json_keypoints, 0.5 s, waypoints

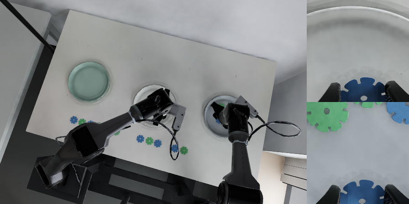R 377 -262 56, 0 0 -100, -50 -87 0, 32. L 347 -22 52, 3 -2 -100, -100 4 -3, 32. Camera 224 -37 986, 15 6 -99, 29 -96 -1
{"right": {"points": [377.4, -261.8, 176.0, 389.6, -239.6, 55.9, 364.0, -284.3, 56.1]}, "left": {"points": [344.4, -19.2, 172.2, 321.7, -21.0, 51.6, 373.3, -23.0, 53.0]}}

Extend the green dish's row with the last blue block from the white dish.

{"right": {"points": [319.7, -237.6, 171.8, 318.5, -216.5, 51.6, 318.7, -261.3, 52.1]}, "left": {"points": [292.0, 26.4, 169.8, 270.8, 26.1, 49.6, 315.4, 24.2, 50.0]}}
